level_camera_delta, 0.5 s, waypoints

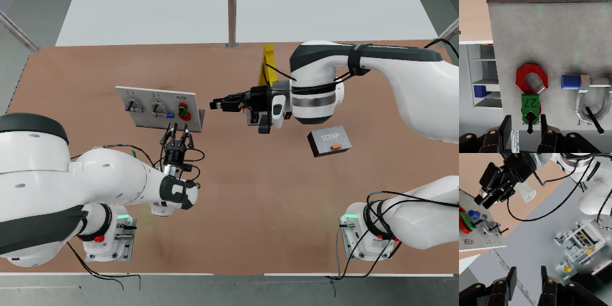R -50 557 376, -97 24 5, -20 -65 -74, 34. L -210 775 414, 12 -6 99, -99 -1 12, 39. Camera 935, -1 93 36, 100 1 0

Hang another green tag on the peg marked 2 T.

R500500501500500500501 L497496500499500500501
